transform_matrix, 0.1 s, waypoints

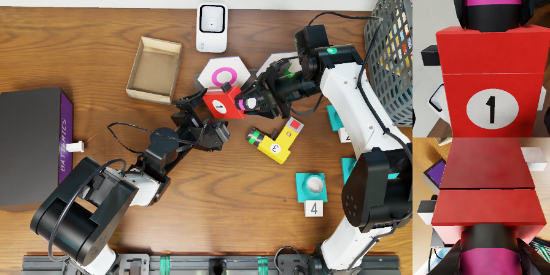R 354 -64 191, -4 80 -60, -55 -52 -65, 37. L 359 5 147, 76 -63 -13, -54 -50 -68, 97. Camera 26 34 900, 33 -2 -94, 0 -100 2
right matrix: 0.837 -0.546 -0.044 0.354 -0.300 -0.524 0.797 -0.064 -0.458 -0.654 -0.602 0.191; gripper: 0.037
left matrix: -0.364 -0.536 0.762 0.359 -0.589 -0.501 -0.634 0.005 0.722 -0.679 -0.133 0.147; gripper: 0.097

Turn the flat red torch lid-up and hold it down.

right matrix: 0.874 -0.486 -0.010 0.351 -0.293 -0.543 0.787 -0.069 -0.388 -0.685 -0.617 0.195; gripper: 0.000
left matrix: -0.295 -0.588 0.753 0.343 -0.620 -0.482 -0.619 0.022 0.727 -0.650 -0.222 0.159; gripper: 0.098
